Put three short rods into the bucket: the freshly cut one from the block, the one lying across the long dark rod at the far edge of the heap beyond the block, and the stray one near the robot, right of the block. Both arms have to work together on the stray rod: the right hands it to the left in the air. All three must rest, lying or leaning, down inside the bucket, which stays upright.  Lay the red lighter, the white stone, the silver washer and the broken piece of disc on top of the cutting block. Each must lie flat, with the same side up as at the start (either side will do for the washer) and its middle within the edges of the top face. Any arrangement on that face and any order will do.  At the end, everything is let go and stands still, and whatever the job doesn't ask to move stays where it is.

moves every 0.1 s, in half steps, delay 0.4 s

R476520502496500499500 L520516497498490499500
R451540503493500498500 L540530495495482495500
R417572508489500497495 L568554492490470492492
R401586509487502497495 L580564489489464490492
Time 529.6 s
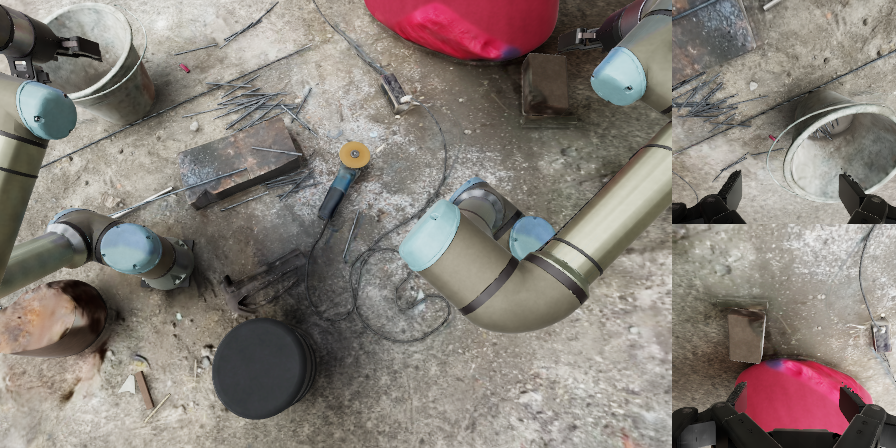C574 R628667395501588548400503498087 L360669391498588547400498498088

R385598509483502498491 L594574488487456491488
R385596509483502496500 L594574488487456491495
R385598509483500496493 L598578489487454489490
R387598509485502495500 L598578489487456489494
R387598509485502495494 L598578487487454489489
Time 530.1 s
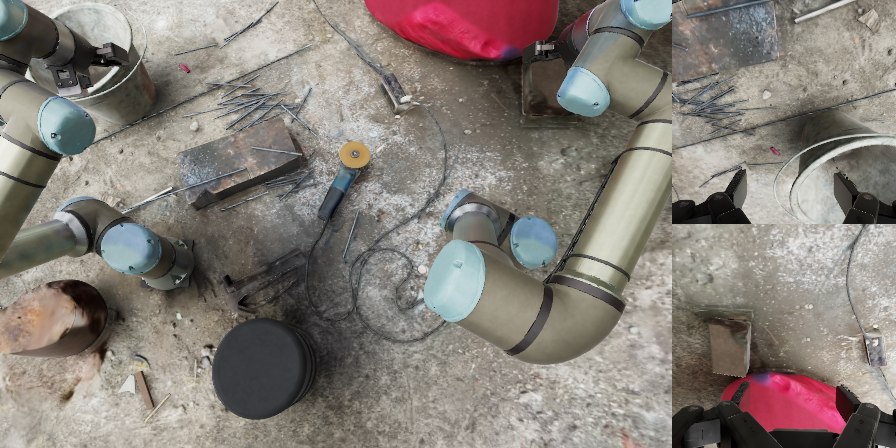C574 R613680396503591541400504499082 L373679389493591541402503478080

R385598509485502495500 L598578487486456491495
R385598509483500496493 L598580487485454489490
R385598509483502498500 L600578488485456489495
R387596509483502496493 L600578486487454489490
R385594511485502495500 L600578486487456491495
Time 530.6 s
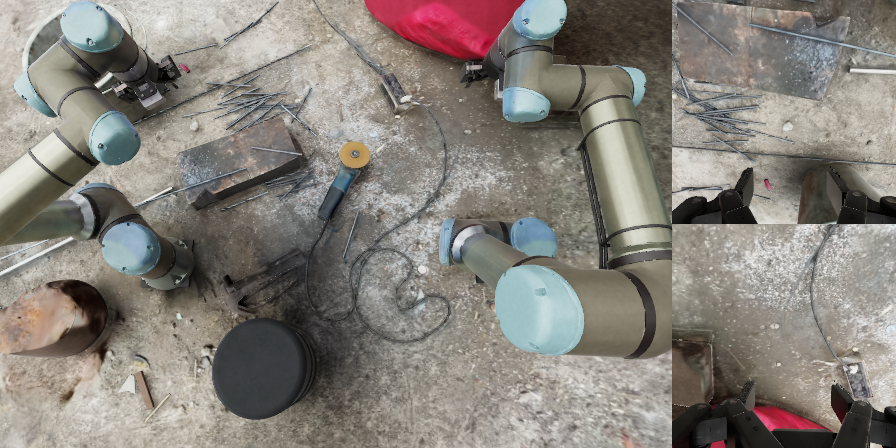C574 R587703398507595529400508499073 L395696387489595528417507444067

R385594509485500495494 L598578487487454491490
R385594511485500497500 L598578489487456489494
R385596509485502495493 L598576487487456489490
R385596511485502495500 L596576487487458489495
R393590509485502495494 L585566488487460491492
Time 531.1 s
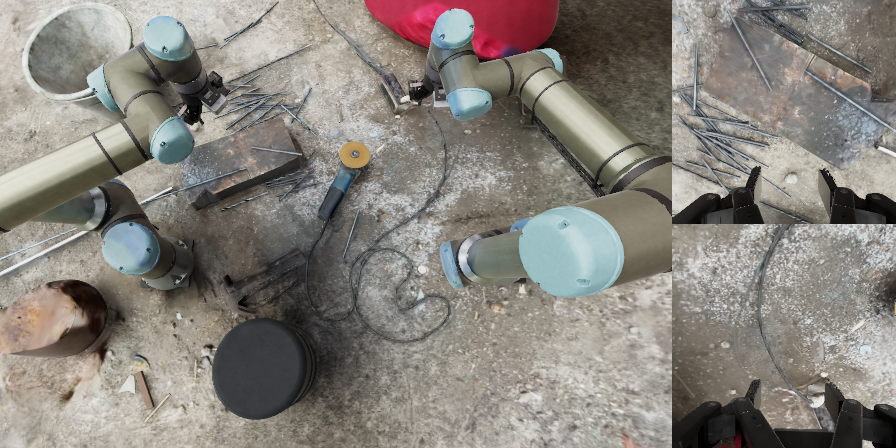C574 R561725400510598516401511499064 L418714384490599513443505418055

R401582509485500497500 L578560491490464492500
R423564506489500498500 L560544494492472494494
R441548504493500498500 L548536495495480495500
R472524503 L524516496497490497500
R486510501 L512508499
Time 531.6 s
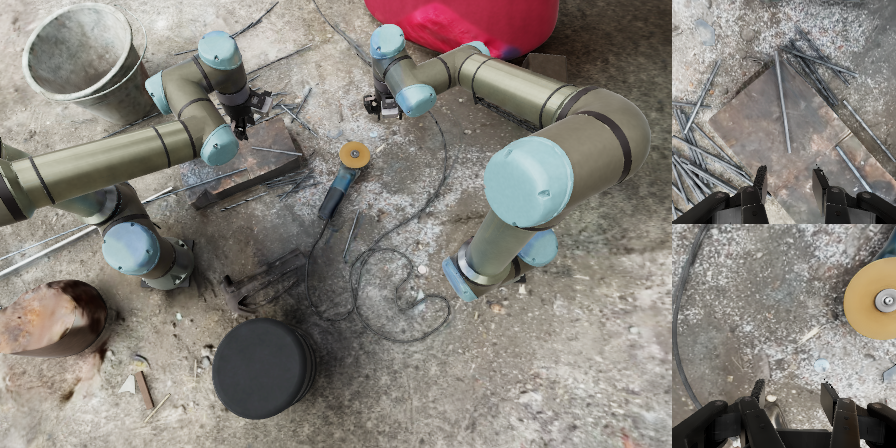C574 R535746402513599503401514498056 L439731381496600501474499404044

hold
hold
hold
hold
R502522500 L514518497
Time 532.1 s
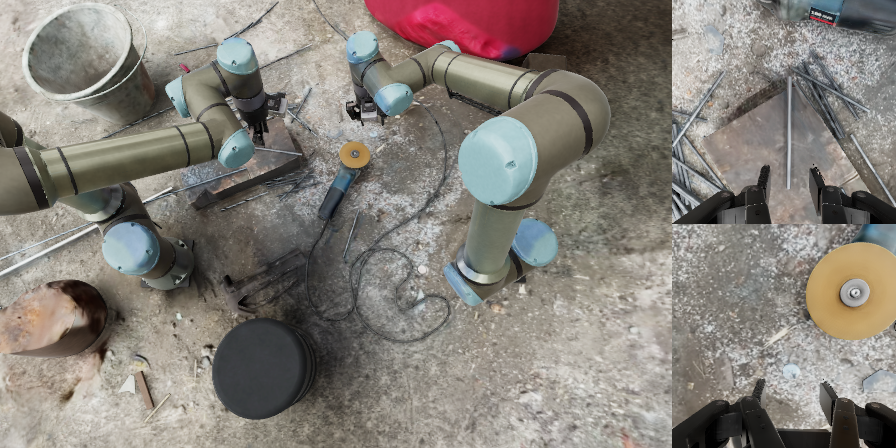C574 R526754403515599499401515498055 L446737380499600497485497401039

R504542499498500500500 L527536493
R508562498 L536558489
R510564498496500499500 L536564489
R510556498 L524560490
R508544498 L515548492
R506530499 L503532495
R503522497 L501524498
R504510499 L500512498
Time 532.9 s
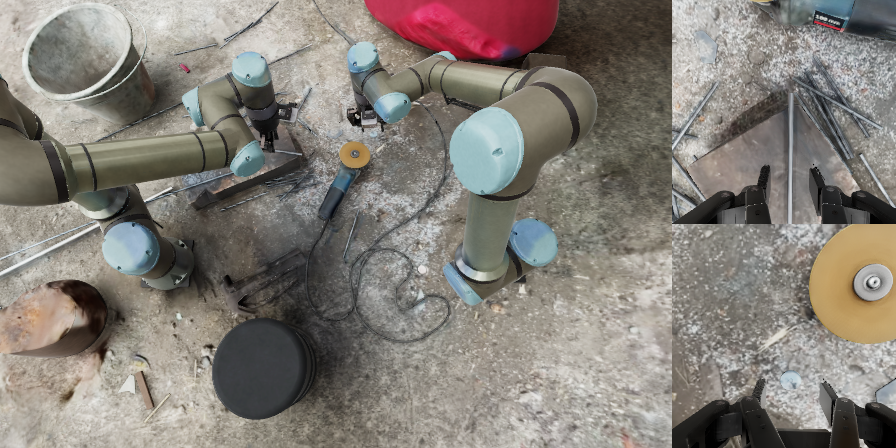C574 R527765403515599498401515498055 L453747379499600497485497401039

R502504500 L500506498
L500502498500502498461
L500502498500502498461
R502502500500500500460 L500500500500502500461
R502502500500502500460 L498498500500500500477
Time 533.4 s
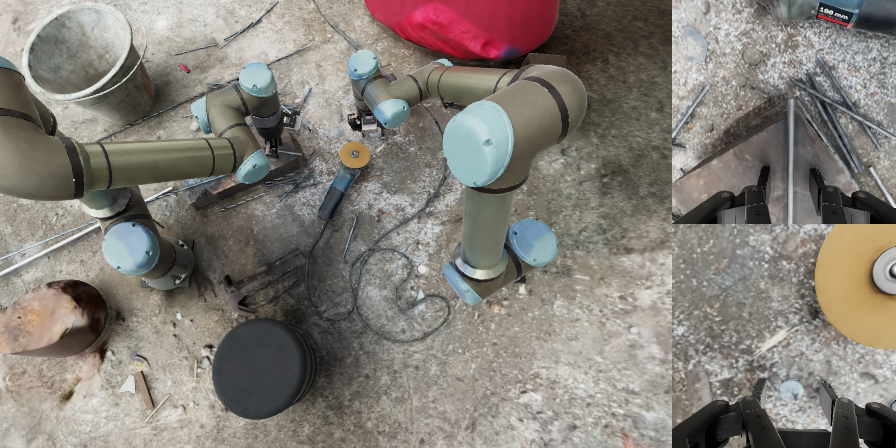C574 R528770402515599497401515498055 L454753378499600497485497401039

R502500500500502500460 L500498502500500500493
R500500500500502500475 L500498500500500500494
R501494498500500500488 L500484500500500500494
R500496500500500500488 L500470500500500500494
R500484498500500500488 L502448501
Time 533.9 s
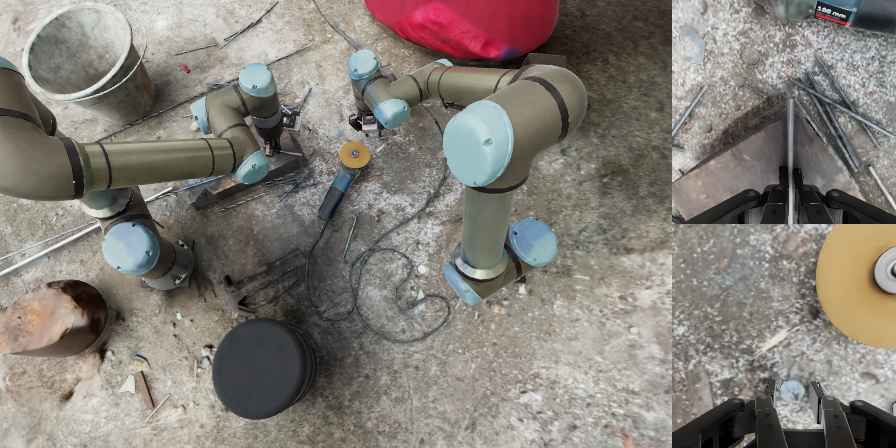C574 R528770402515599497401515498029 L454753378499600497484497401006

R498476500 L500438502
R497452503 L500456502
R495438503 L500480502
R494430501
R494432501
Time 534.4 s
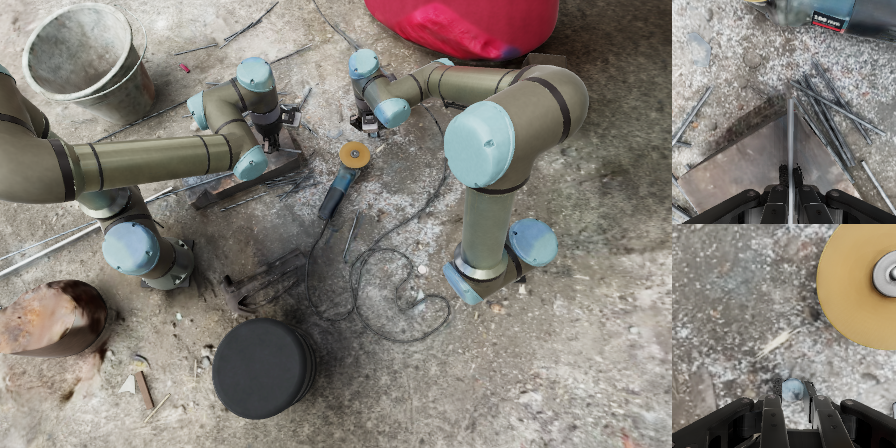C574 R528769402515599497401515498023 L454747378499600497484497401006

R496456501
R496478501
R498498500
hold
R476494495 L476484510
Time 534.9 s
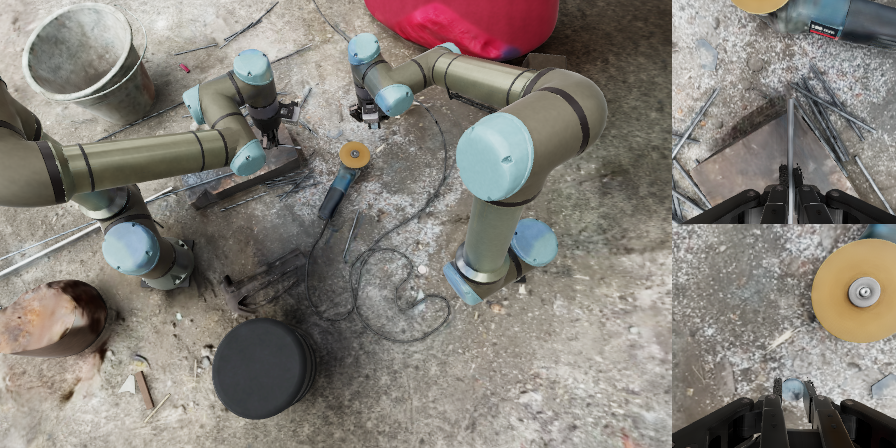C574 R528756402515599497401515499023 L454743378499600497484497401006

R453490493501500504490 L451468520
R423488486 L416440535
R412488484499500504490 L399428543
R399486481499500504490 L384416548
R394486480499500506490 L384418548
R388486480 L384418548
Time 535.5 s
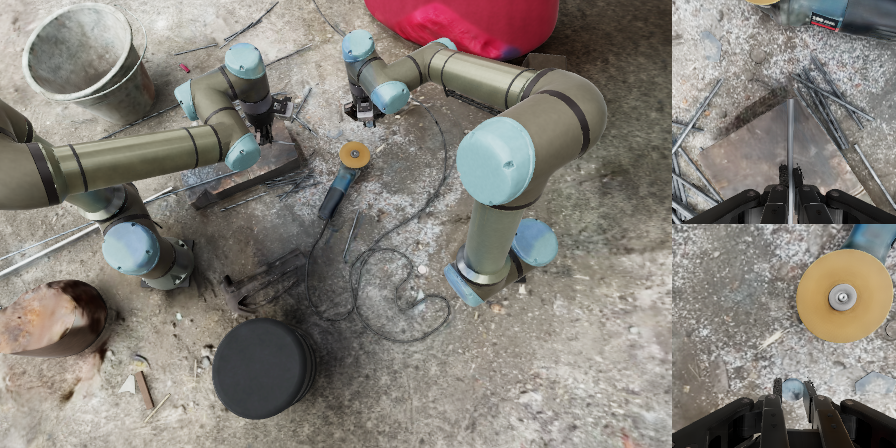C574 R522753401514599497401514499023 L448739381499600497484496401006

R388486478499500504490 L384420548502498500494
R388484480499500504490 L384418548
R390484479499500506490 L384418548
R388484480 L382422549
R390486477499500506490 L378428550502498500494
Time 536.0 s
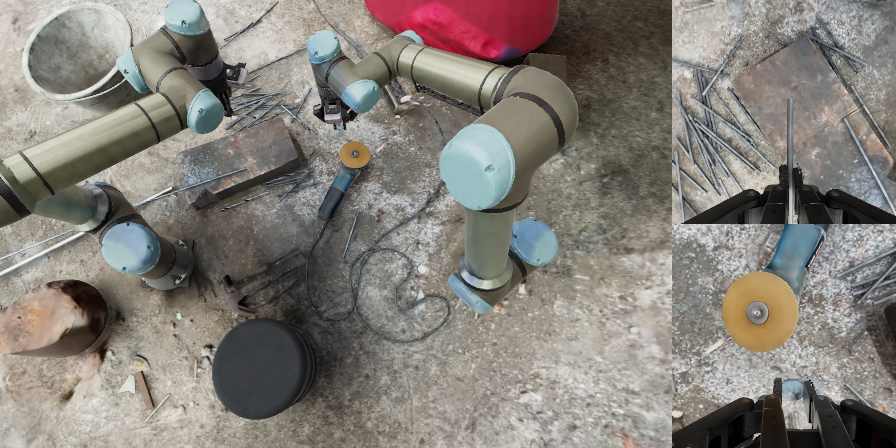C574 R499750397511599497401511499023 L422721391499600497485497401006

R388486478 L372442551
R390486479499500506490 L369454554
R388484480 L365470555
R390484479499500506490 L364476557
R392486479 L361486556
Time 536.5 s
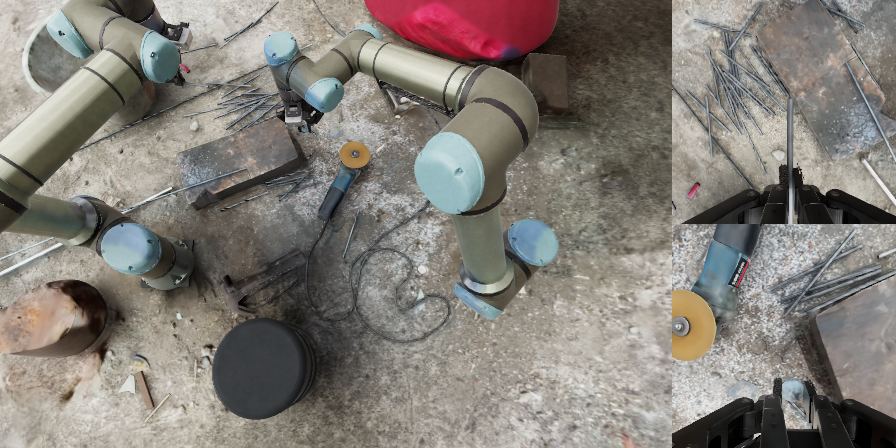C574 R473746393506600497400506499023 L395704403500600498486498401006

R394488478499500506490 L361490556502498500494
R409502483 L361498556
R426516485501500504490 L362500558
R450530489 L362504558
R463534490 L362506558
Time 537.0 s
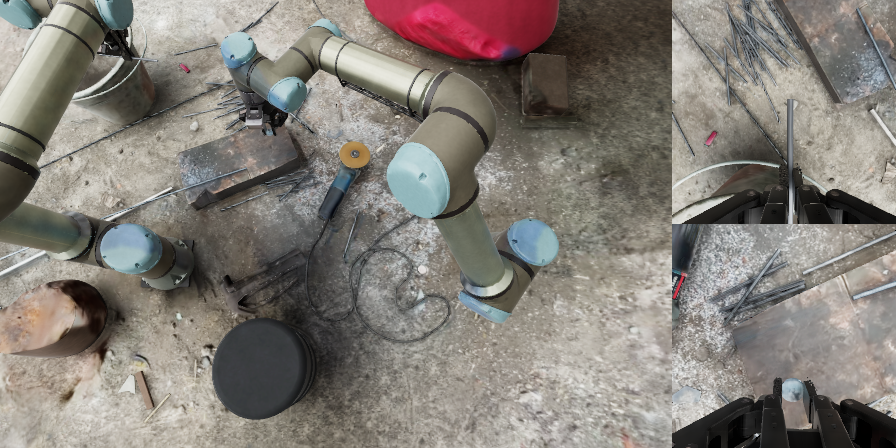C574 R448743388502600497400502499023 L364697415500600498486498401006

R479536497 L381540553
R487536497 L399572549
R496528499 L437614538502498500494
R500522498 L461634528
R502512500 L486650518
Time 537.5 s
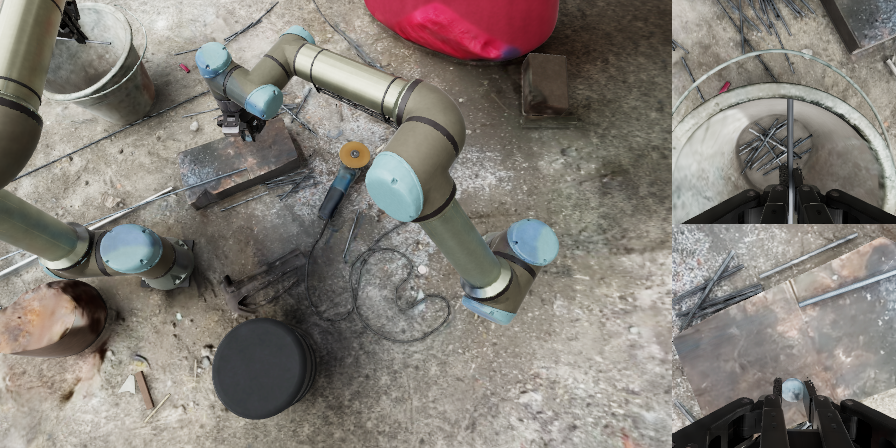C574 R434747386500600497400500499023 L333698429500600499487499401006

R500508500 L487650515
R500504498498502500514 L494644508
R500502500498502500510 L497638505
R500500500500502500510 L500612500
L500590500
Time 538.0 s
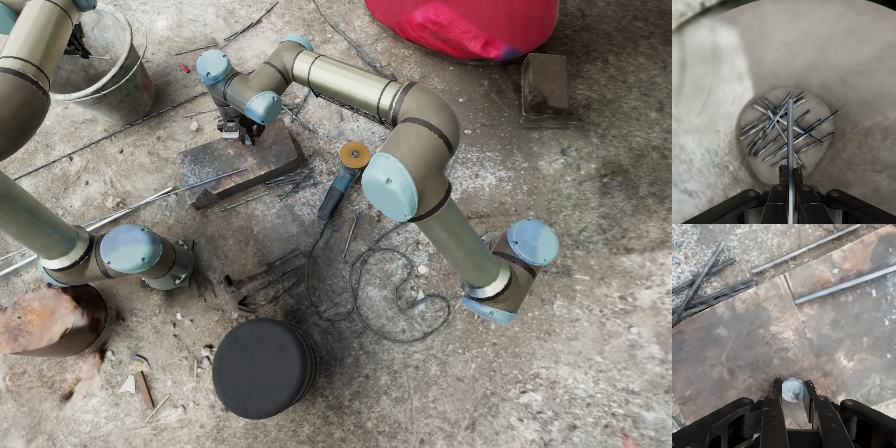C574 R433751385500600497400500499023 L321725436500600500488500401006

L501558498
L501542498
L502520500
L500510500
L500502500500500500516
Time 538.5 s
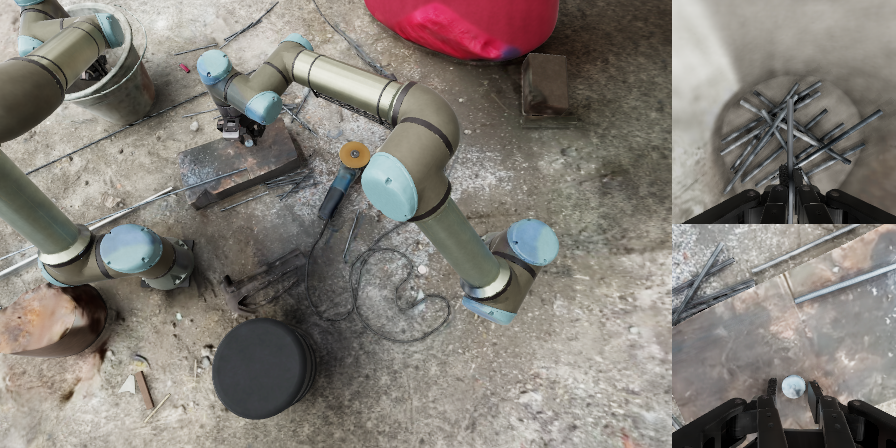C574 R433752386500600497400500499033 L320751437500600500488500401006

L500500500500502500516
L500500500500502500516
L500500500500500500507
hold
hold
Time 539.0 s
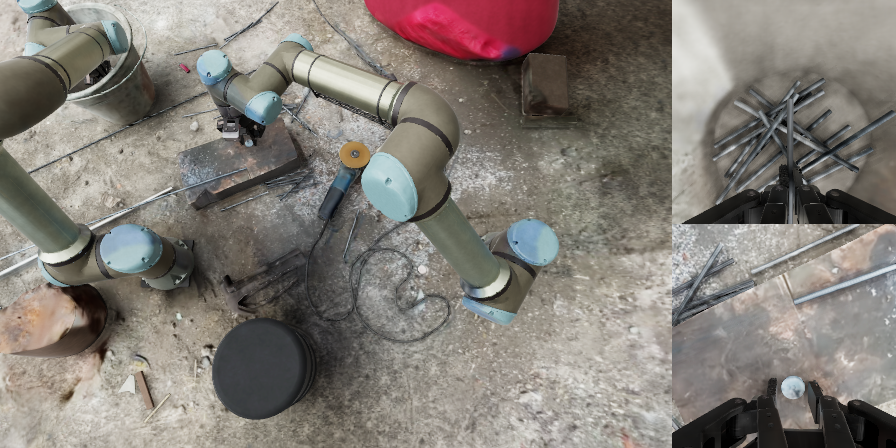C574 R433752385500600497400500500033 L320755437500600500488500401011

hold
hold
R502480500 L501470498
R502458501500498502500 L503438495
R515444505500496502500 L506390492
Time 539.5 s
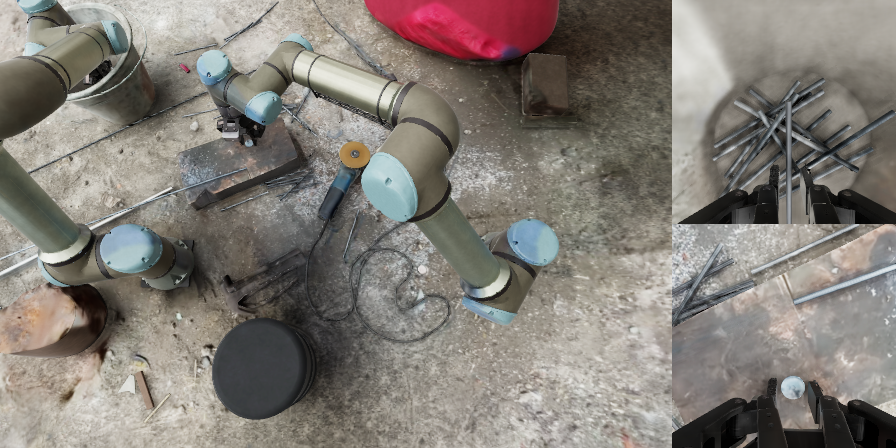C574 R433752385500600497400500500033 L320755437500600500488500401022

R525442510502494501500 L508366490
R551460515502496500506 L510348489
R564472519502496500506 L509350487500498500500
R586490525502496501510 L512350489
R595500527502496501505 L512350489500496502500
R605512526502496501510 L543368498
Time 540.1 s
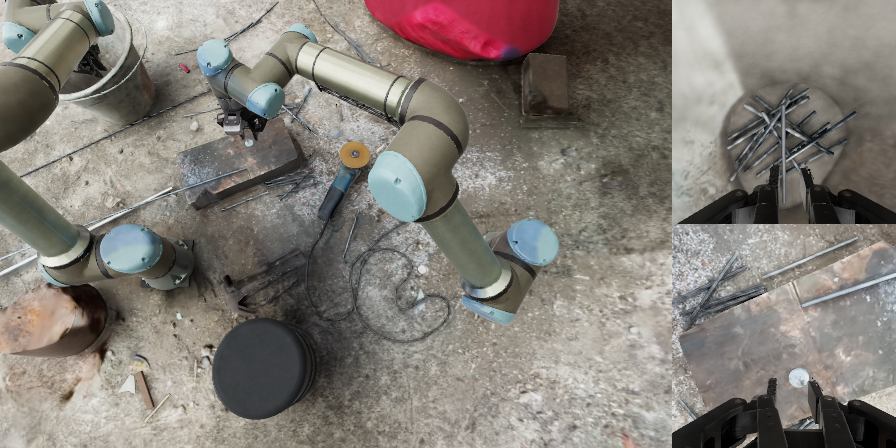C574 R436743386500600497400500497033 L321736435501600499488499401022

R603514527502496501506 L569388504
R604516529504496501512 L611436517
R604520529504496499507 L629466522
R601528527504494499514 L647496528500498502500
R599536526502494501508 L644504527
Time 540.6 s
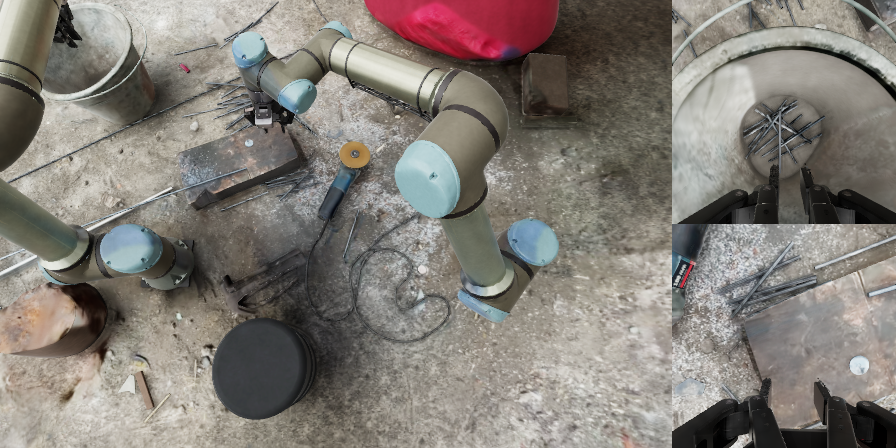C574 R456743391499600499400499494047 L326703434500600499490499401022

R590540524502494501514 L642520527500498502505
R584540525502494501506 L640530528500498502505
R572536524502494500511 L629562524500498502507
R566532525502496501505 L619582523
R551522523502498500507 L586614516500498502500
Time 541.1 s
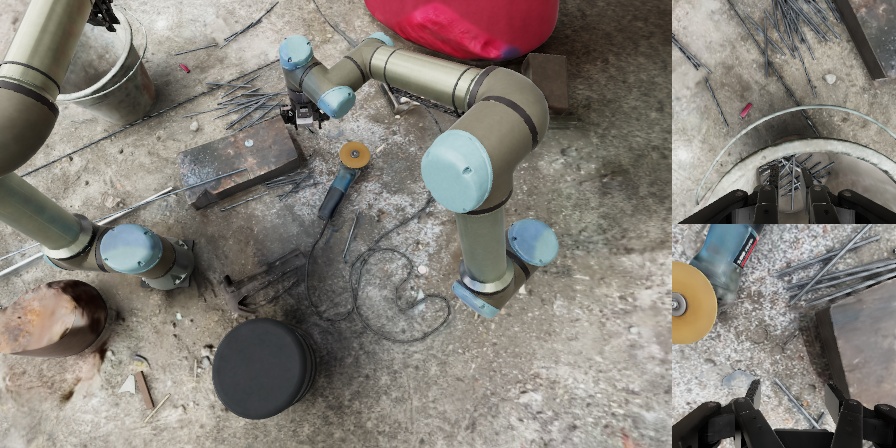C574 R479750397499600501400499490064 L356698440499600500491500400022

R541514523 L565628513
R522504515 L551640508
R510500508 L556638509499498502500
L554628510499498502505
L552618510499498502505
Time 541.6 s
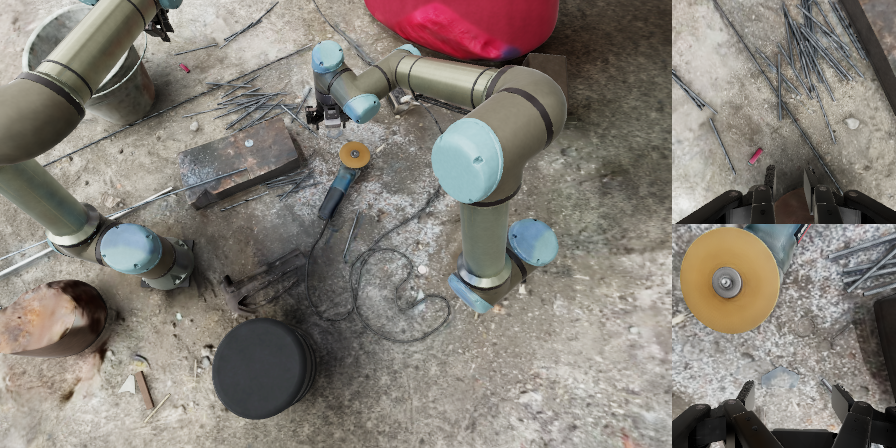C574 R494758402499600503401499487077 L383715445498600500492500400029

L539590507500498500505
L532568505
L515534501
L508516500
hold
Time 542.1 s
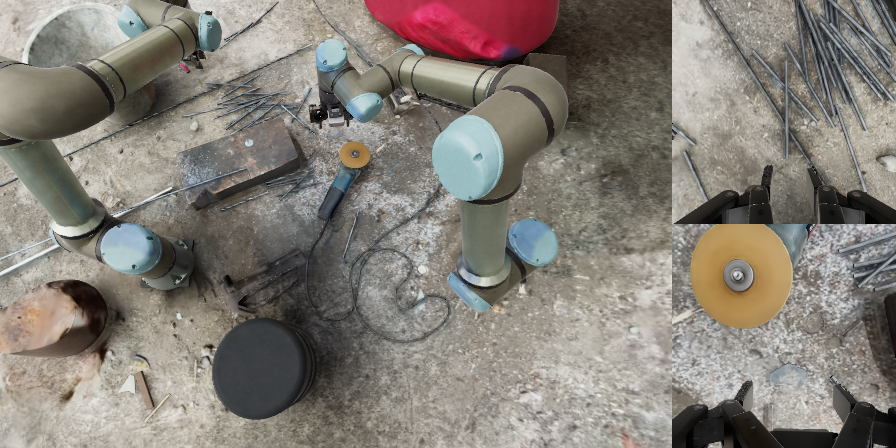C574 R496759403499600503401500487078 L395744447497600500493500400034

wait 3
R500522500500498502500 L518518498
R500544502 L536536495
R500566500 L551558492
R500570500 L554564493
R500562500 L540562495
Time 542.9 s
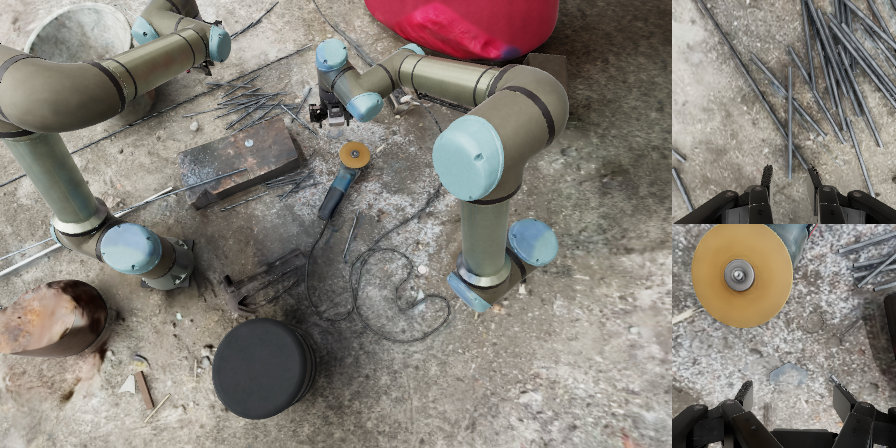C574 R496758403499600503401499487078 L398751448497600500494500400034

R500550498 L524552496
R500534498 L505536497
R501524498 L503524497
R501514498 L500510498
R501510498 L500506498
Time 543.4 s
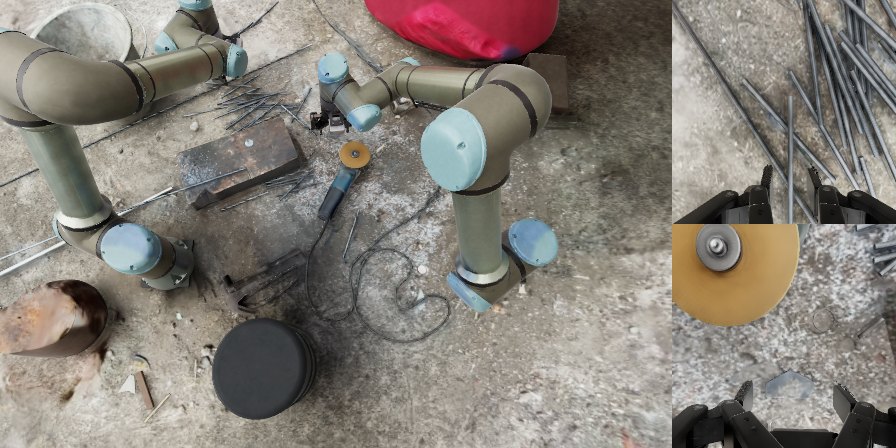C574 R496771404498600504401499486078 L408763447497600500494500400034

R501506498 L500502498500500500466
R501506498 L500502500500502500466
R501504498500500500464 L500500500500502500467
R501504498500502500464 L500500500500500500482
R501504498500502500466 L500498500500500500495
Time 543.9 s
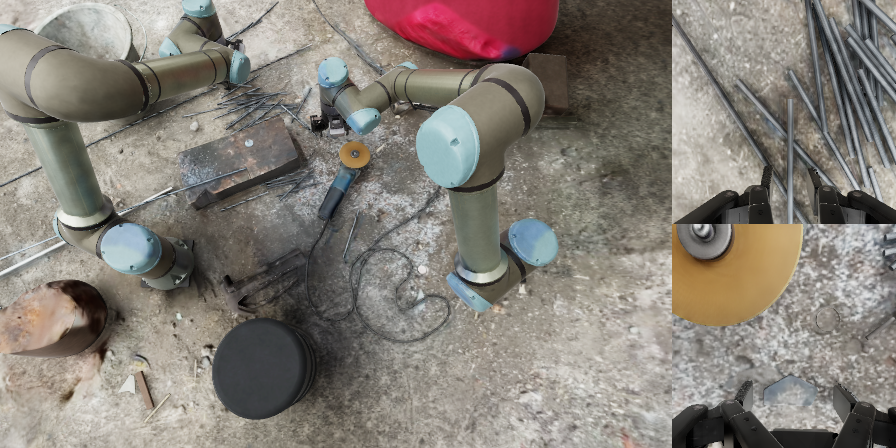C574 R496774404498600503401499486078 L408767447497600500494500400034

R500502498500502498483 L500498500500500500495
R500502498500500498488 L500484500500500500495
R500502498500500498488 L500470500
R500490498500500500488 L502446501
R500480498 L502436501
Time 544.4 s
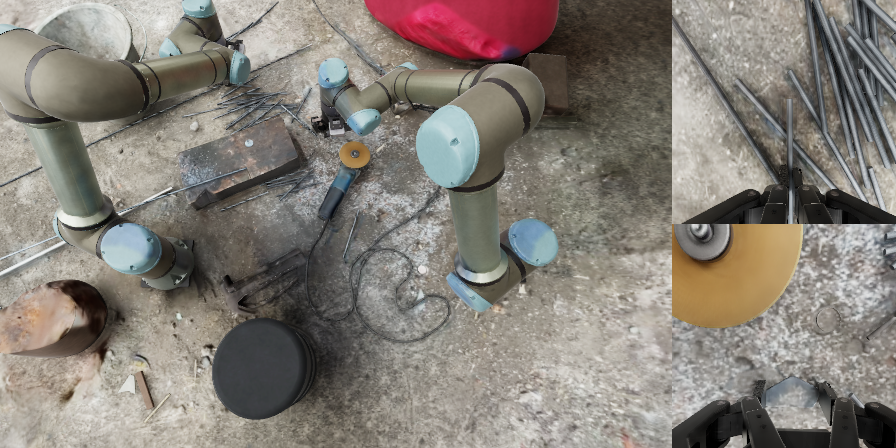C574 R496774404498600504401499487054 L408767446497600500494500400006

R500456498 L502452501
R498436500 L500480500
R498426500
R498428500
R498456500
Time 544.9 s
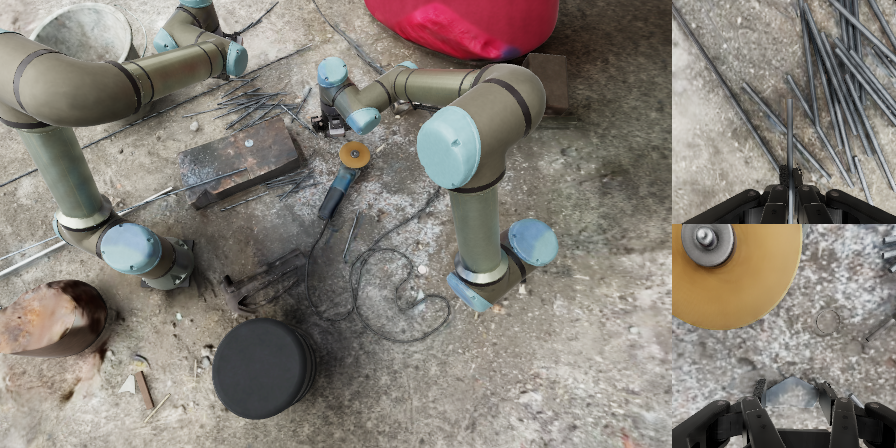C574 R496773404499600503401500487054 L408758446497600500494500400006

R498478500
R498496500
R498496500
R498496500
R498496500
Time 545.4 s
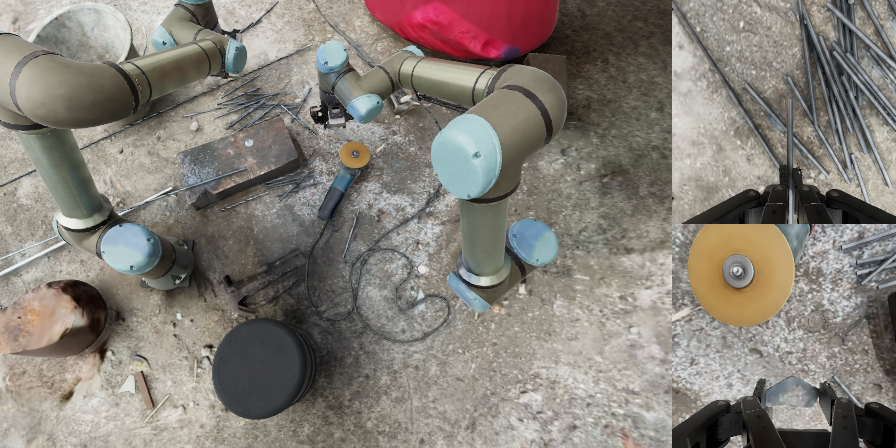C574 R496760404499600503401500487054 L408757446497600500494500400006

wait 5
R483488496 L492470500500502500495
R465474492498504500490 L483438498
R442460491498506499490 L470392497500506500495
R430456492496508499490 L464370496
R417456495496508499490 L460354495500508500495
R409458499496510499490 L460354495500506498495
R404464503495510497490 L459354493500508498495
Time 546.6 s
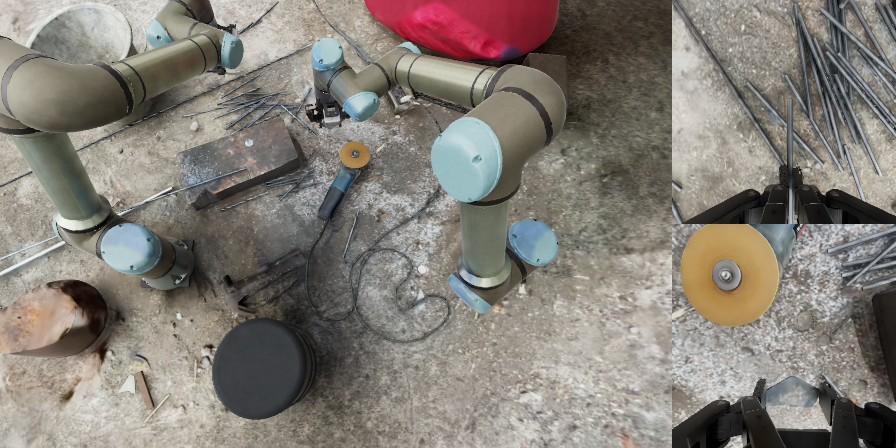C574 R492756403499600503401499488054 L406750446497600500493500400006

R403468501495510497490 L457356494500508498495
R404476486495510497490 L432374490500510500495
R403482472495510497490 L406394486500510498495
R420492460496508499490 L376430480500510498495
R434498456498506499490 L365450479501508498495
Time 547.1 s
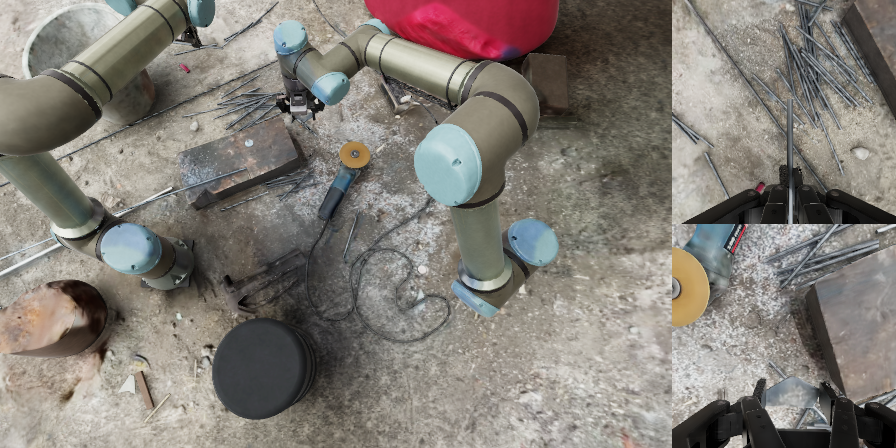C574 R472745403500600500400500495054 L398718445498600500487499401006

R456516461498506499490 L355474477500508500495
R463528468 L354484473500506500495
R481540480 L352496474500506500495
R484542483 L350498474500506500495
R494544491 L352506476500508498495
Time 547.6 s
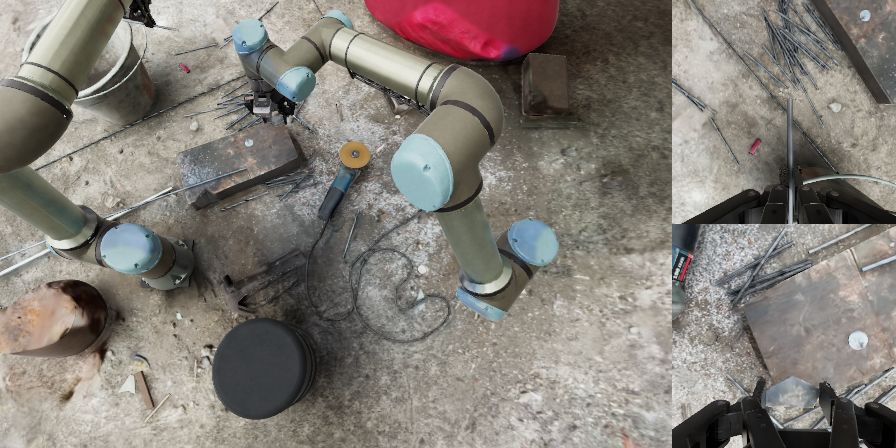C574 R453741396500600498400500502054 L373698441499600500479500402006

R499544494 L352510476500508498495
R501536498 L372546481500508498495
R502528500 L390580487500506500495
R502518500 L431622494498506500495
R501512498 L458640498500506500495
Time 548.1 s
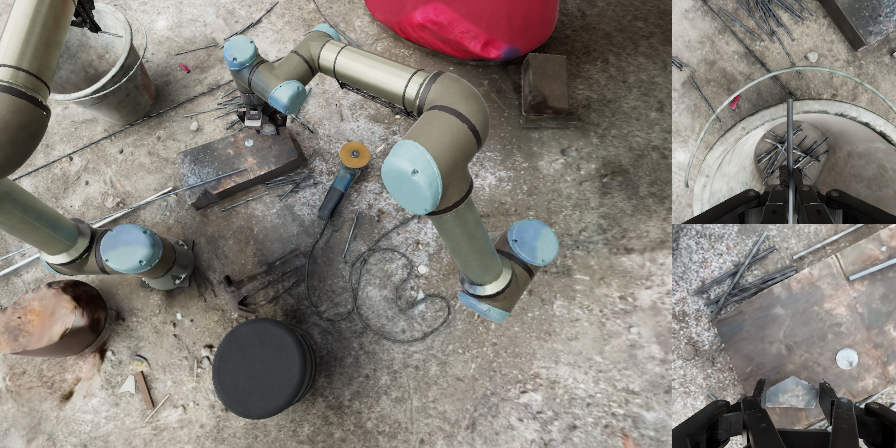C574 R448749392501600498400501503054 L339697435499600500474500403006

R501508498498502499514 L482652500
R502506500498502499510 L484652502500504498495
R502506500500502498510 L492642502
R502506501 L496634499
R502506500 L500604498
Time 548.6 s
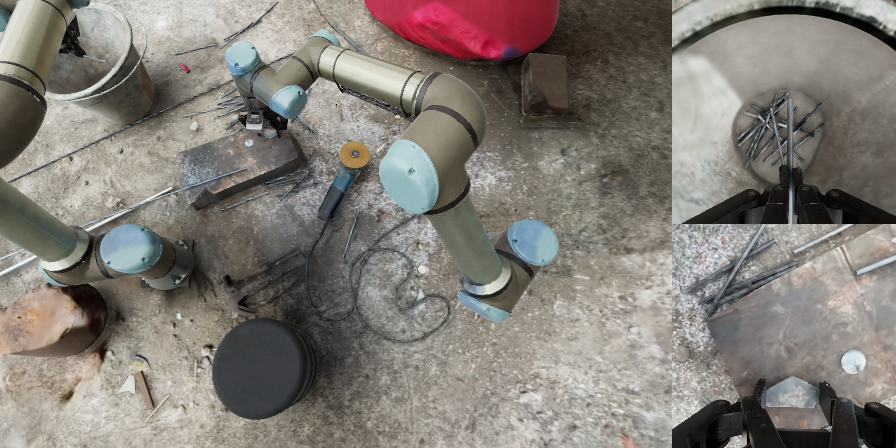C574 R448752392501600498400501503054 L320719433500600500469500405006

R501504498 L500580498
L500550500
L500540498
L500520500
L500512500
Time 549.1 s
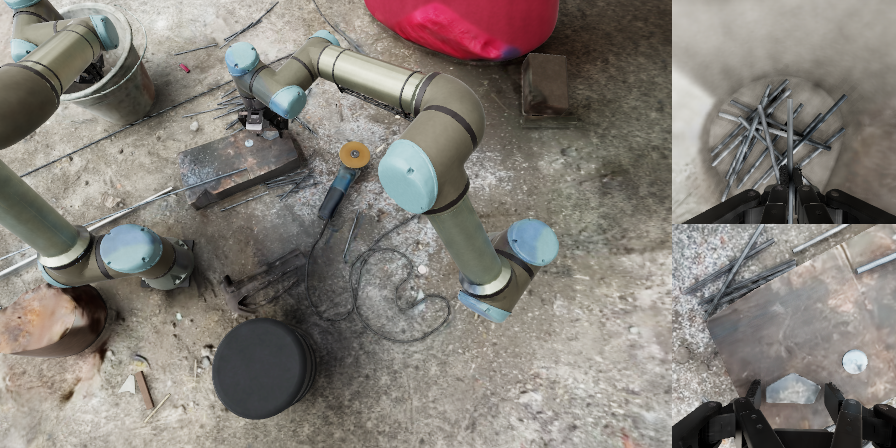C574 R448753392501600497400501504064 L319747433500600500467500405006

L500504500500500500517
L500504500500500500517
L500502500500500500517
L500502500498500500507
hold
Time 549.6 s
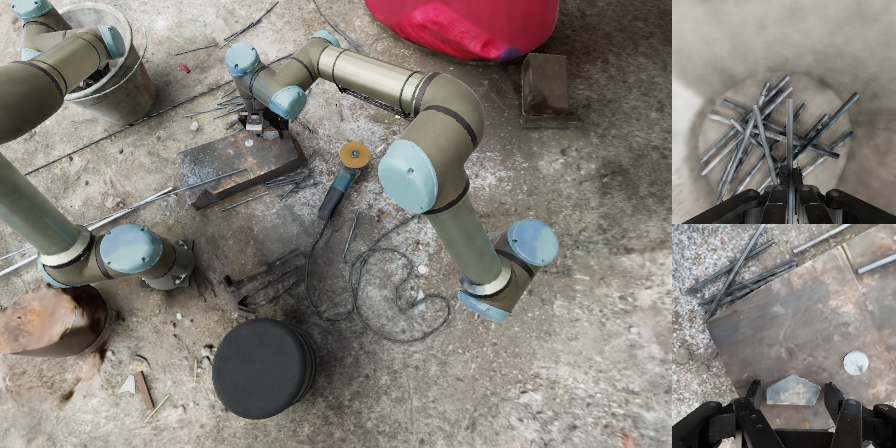C574 R449753392501600497400501504064 L319754433500600500467500405006

hold
hold
hold
R500478500 L502470500500502500500
R502456500500504500500 L504440499500504500500
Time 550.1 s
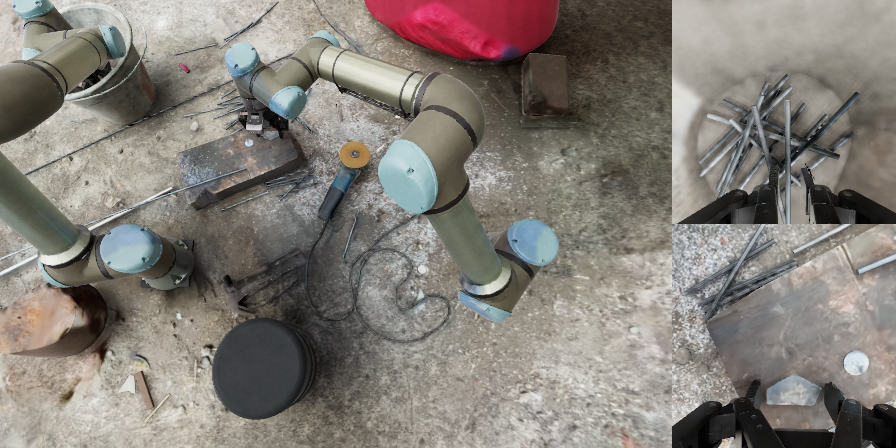C574 R449753392501600497400501504064 L319755433500600500467500405023

R510442491 L506392499502508500500
R520444481502506501500 L508370500502510500500
R537458464502506501494 L510352500500510500500
R545468456502508501494 L512352499500510500500
R560486442502508501490 L514352499500510500500
R568498434502508501495 L514350499502510500500
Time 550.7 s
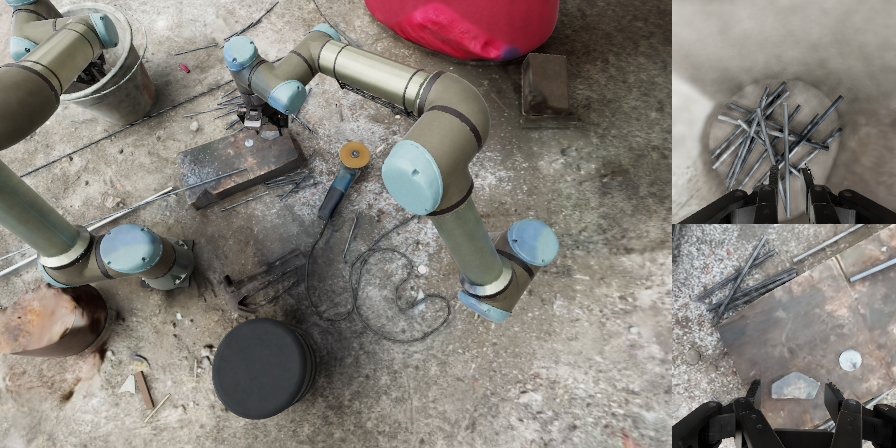C574 R449748391502600497400502506064 L319746433500600499465500406023

R577506426502508501491 L541368509503510503500
R575506428502508501495 L567388515503510505500
R577508426502508501490 L605432526507510511500
R575508426502508501494 L625462532510510514500
R575508426502508501490 L638492537510508514505
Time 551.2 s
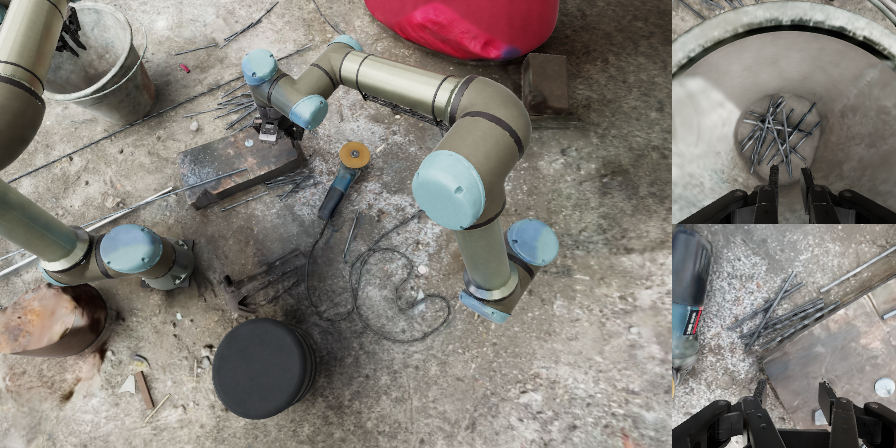C574 R463744378501600498401502512053 L323709433500600500457500410023

R575508426502508501495 L639498539509508512505
R577508426502508501490 L637512541509508512507
R577508426500508502494 L636520543510508514500
R577508426500508502490 L627542548510508516505
R575508426502508501495 L617558552511510518500
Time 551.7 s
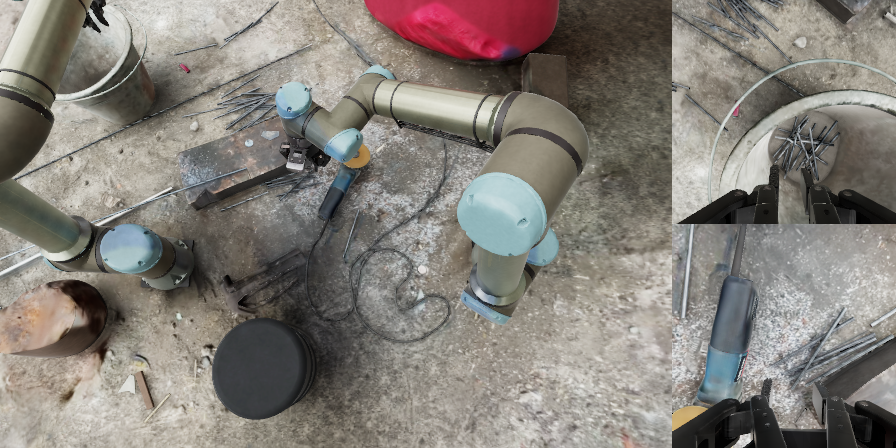C574 R481747361501600499402501519040 L348697440491599506451501413025

R570508430502506501491 L589590553513512520506
R567508435502506501495 L566608554513512520500
R560508442500506502492 L527632545513510520506
R553506448502506501500 L507636539512510518500
R542504459502504501495 L477642526511510518506
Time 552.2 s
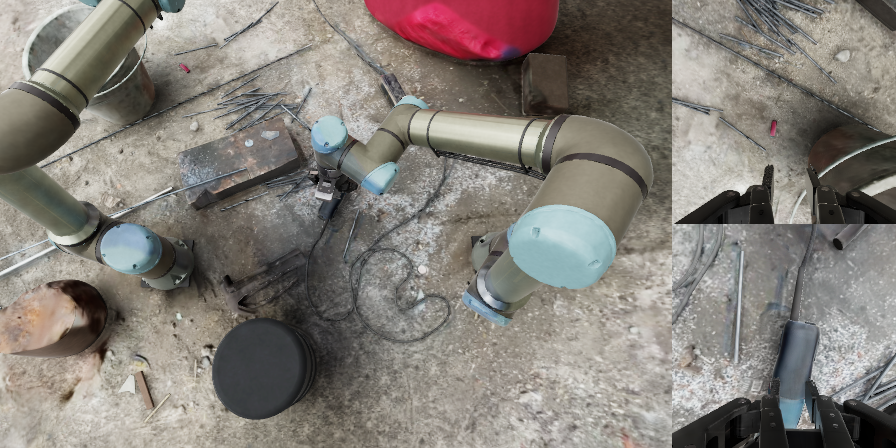C574 R499750343501600500403501525027 L377706451480597515444502417032

R533502467502504501500 L468638522510510516500
R517500484 L458626512507506513500
R507498494 L455616509507506511500
L460586504504504507500
L467566502504504507500
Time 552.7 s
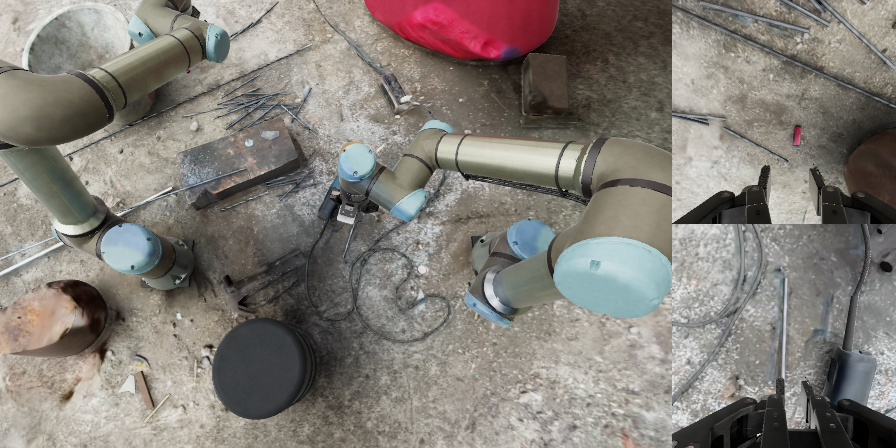C574 R512752331500600501404500529018 L381736460468591527437501422040

L484532502
L492516500
hold
hold
hold
